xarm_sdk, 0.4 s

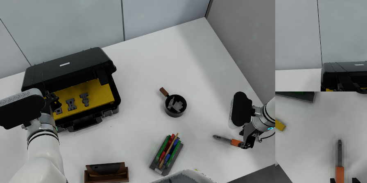R 208 -399 60, 0 0 -100, 79 -61 0, 34. L 461 144 262, 84 6 -54, 5 -100 -3, 25. Camera 90 12 841, 45 -17 -88, -35 -94 0
right.set_servo_cartesian([208.1, -398.6, 59.9, -179.9, -0.1, 52.4])
right.set_gripper_position(472)
left.set_servo_cartesian([461.2, 144.4, 262.0, -177.1, -57.5, 0.4])
left.set_gripper_position(338)

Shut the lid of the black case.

right.set_servo_cartesian([209.3, -399.5, 60.6, -180.0, -0.1, 52.5])
right.set_gripper_position(486)
left.set_servo_cartesian([422.4, 149.0, 188.9, -178.9, -57.8, 0.8])
left.set_gripper_position(155)
